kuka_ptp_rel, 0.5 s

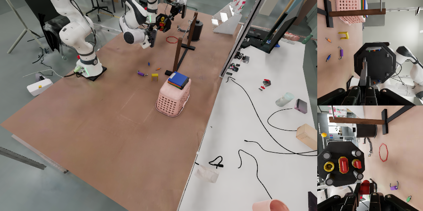R joints 7 -9 20 -152 100 119 -49, 344 -135 266, -1 94 -34, -3 -34 -94, 20. L joints -6 -2 -15 -151 -105 106 60, 368 143 289, 3 -99 -10, 0 -10 99, 6. Camera 861 -1149 871, -22 54 -81, 89 44 6

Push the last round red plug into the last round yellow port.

R: PTP_REL {A1 -0.97, A2 9.77, A3 -1.92, A4 5.55, A5 8.65, A6 -17.44, A7 -9.65}
R: GRIP(0.3)
L: GRIP(0.1)
